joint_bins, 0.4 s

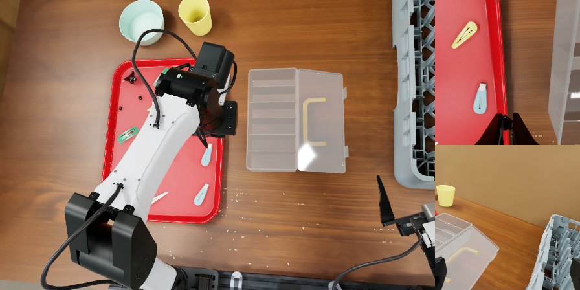R joints -2 2 2 0 -21 -13, 237 -194 206, 94 34 -2, 34 -92 22, 94. L joints -15 107 84 -65 -1 -14, 337 154 110, 2 1 -100, -3 -100 -1, 9. Camera 149 3 869, 19 19 -96, 5 -98 -18

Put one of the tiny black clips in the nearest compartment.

128 128 128 128 128 128 255 94 118 111 137 127 92 15
